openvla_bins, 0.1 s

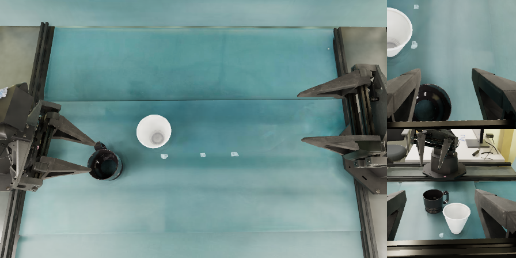R 175 -20 409, -100 0 1, 1 -97 26, 67. L -202 51 513, 78 28 56, 2 88 -47, 48. Camera 693, 1 -27 -96

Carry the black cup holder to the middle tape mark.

128 128 128 128 128 128 255 126 134 136 132 110 132 181
